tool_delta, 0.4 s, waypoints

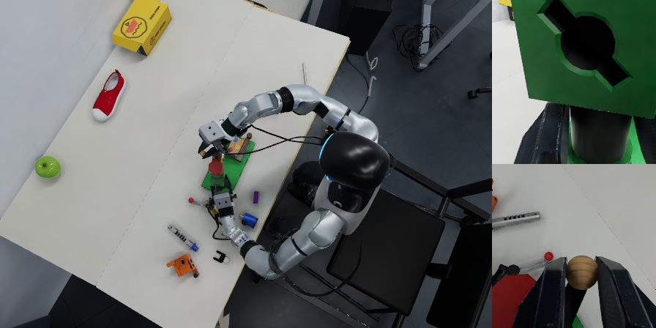R -120 907 254, -69 53 -49, -58 0 82, 17. L -88 1076 219, -21 2 98, 98 -1 21, 34. Camera 1159, 0 97 24, 100 0 0

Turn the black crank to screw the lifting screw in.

R493512494499499500483 L500501500499501500466
